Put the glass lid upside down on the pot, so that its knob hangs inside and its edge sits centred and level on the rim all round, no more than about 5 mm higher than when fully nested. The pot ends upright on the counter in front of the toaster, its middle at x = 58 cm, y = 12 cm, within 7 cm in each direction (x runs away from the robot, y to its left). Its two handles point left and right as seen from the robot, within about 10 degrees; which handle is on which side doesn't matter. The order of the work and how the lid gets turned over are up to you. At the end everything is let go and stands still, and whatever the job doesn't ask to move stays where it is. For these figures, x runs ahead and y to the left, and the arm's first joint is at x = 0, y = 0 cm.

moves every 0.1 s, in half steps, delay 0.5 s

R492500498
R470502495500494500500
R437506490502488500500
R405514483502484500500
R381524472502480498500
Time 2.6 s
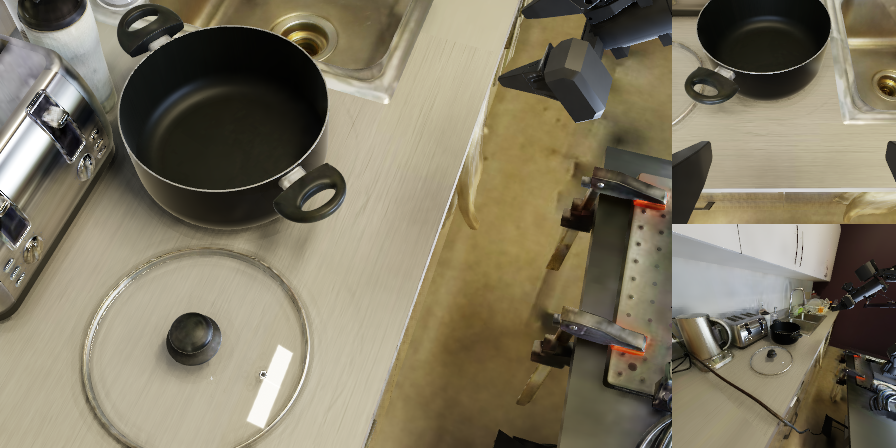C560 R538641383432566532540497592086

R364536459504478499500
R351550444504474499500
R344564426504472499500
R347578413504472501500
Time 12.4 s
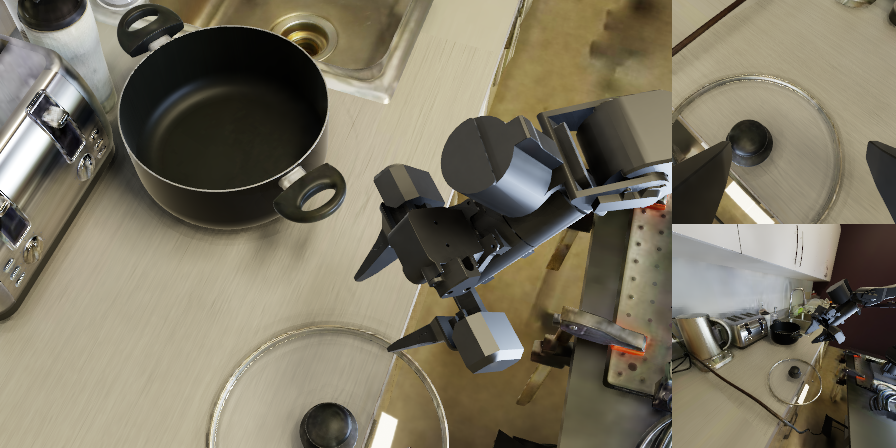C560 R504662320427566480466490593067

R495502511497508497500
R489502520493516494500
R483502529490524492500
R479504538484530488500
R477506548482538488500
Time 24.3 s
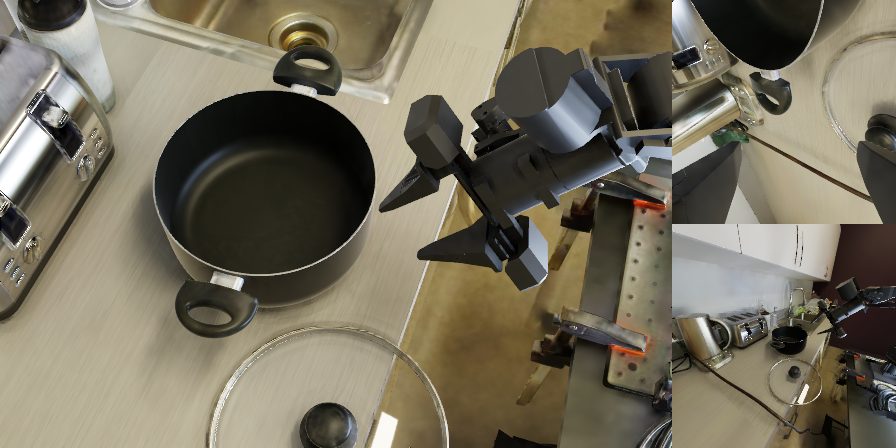C560 R512661341426567491564565459057

R490548469511486513500
R495552466511486515500
R502554466513486515500
R506552464513486515500
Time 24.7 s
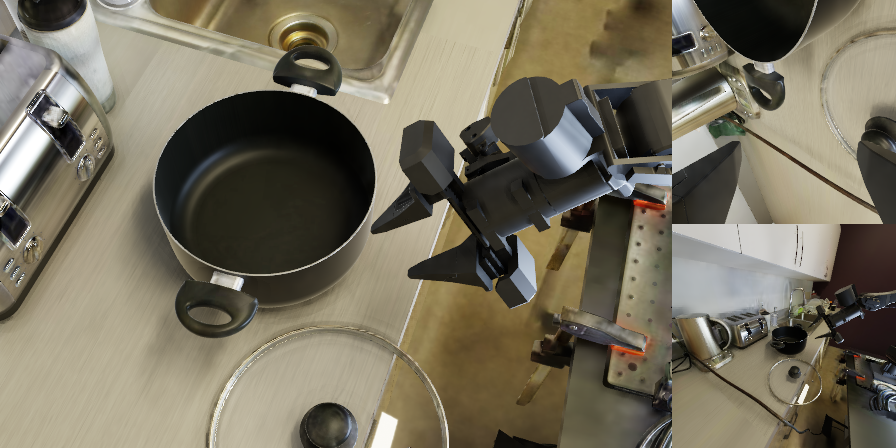C560 R509666337423563489562570466057

R512550464515486516500
R520550466513486515500
R527546469513486517500
R531542470513486517500
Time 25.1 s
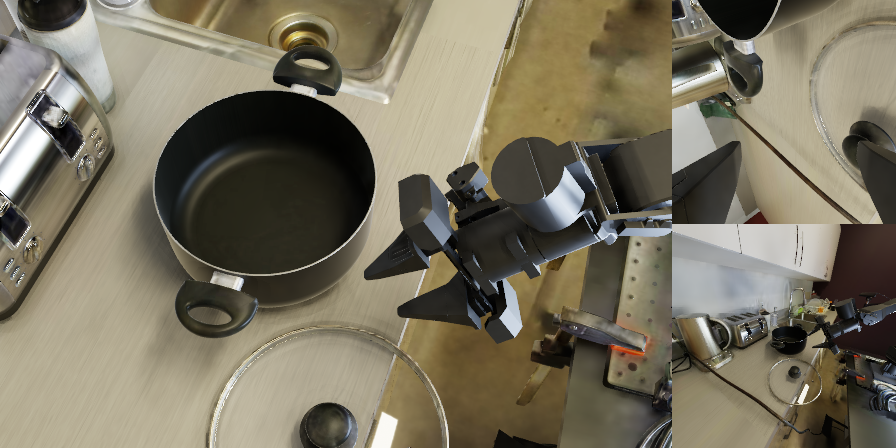C560 R508676330418556486558578477057

R536536475513488517500
R538532476513488515500
R539528480511490515500
R538522484509490514500
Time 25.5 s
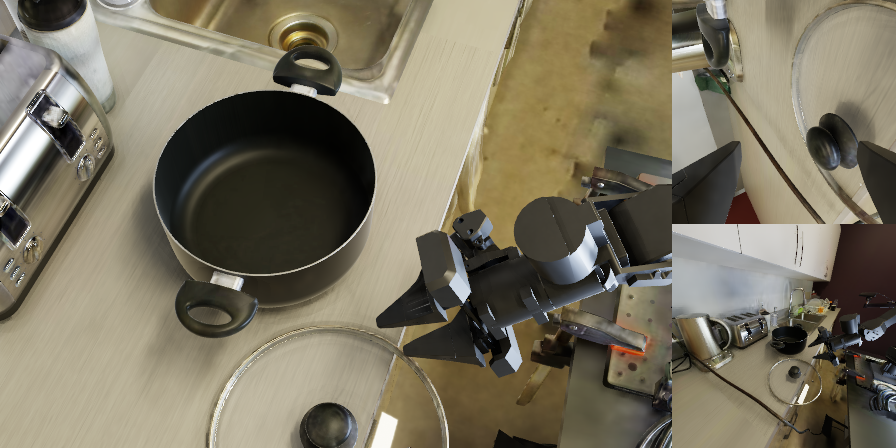C560 R511685324414548482550586490057

R538518488508492512500
R533512491506494510500
R528508494505494507500
R519506496505496507500
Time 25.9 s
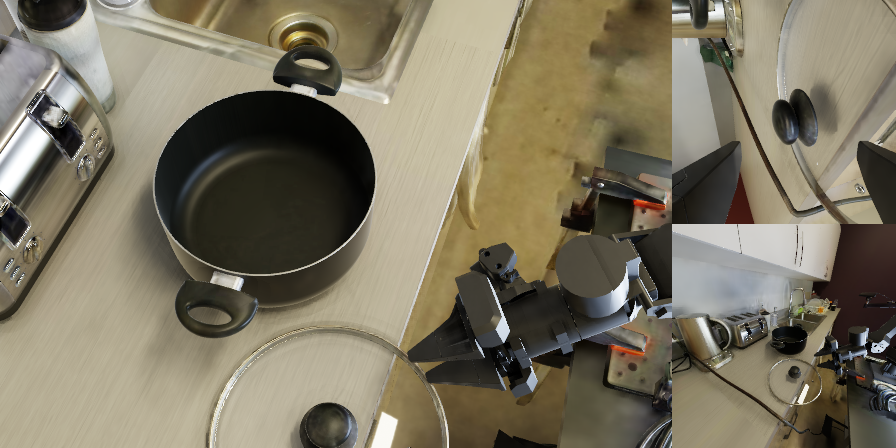C560 R518691319411540478541591502057

R511504498503498505500
R504500499
hold
hold
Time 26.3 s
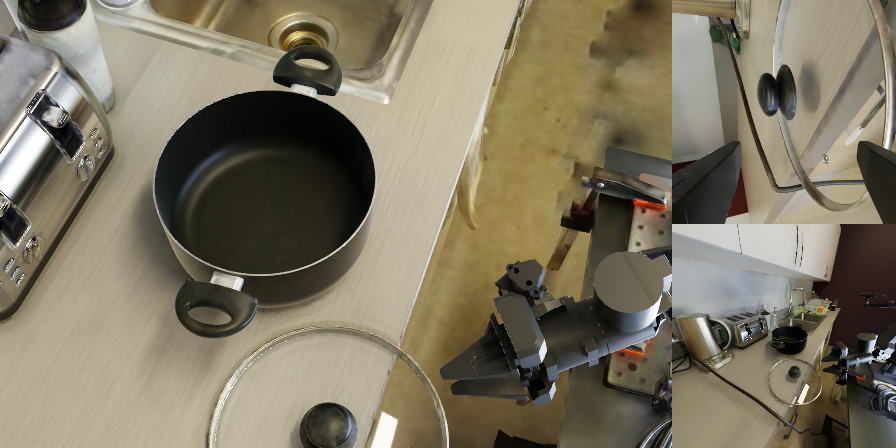C560 R524693317409534475534594507057

hold
hold
R496512499
R494524499
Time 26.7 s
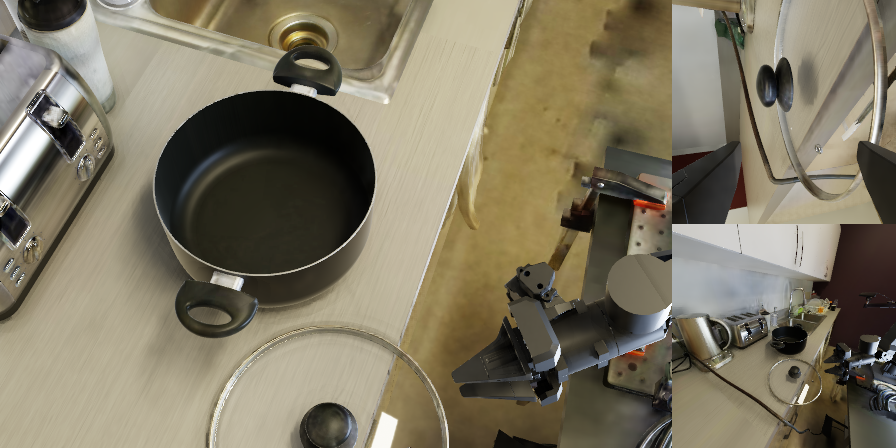C560 R526693316409533474532594509057

R492528498
R492528498
R492528498
R492528498
R494522501
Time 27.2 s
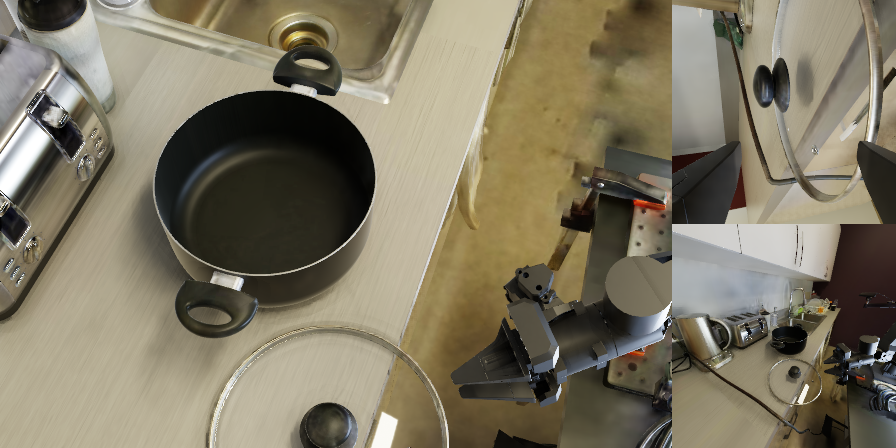C560 R525695316409533475531595509057

R486514497
R477510495
R471510492
R473510494
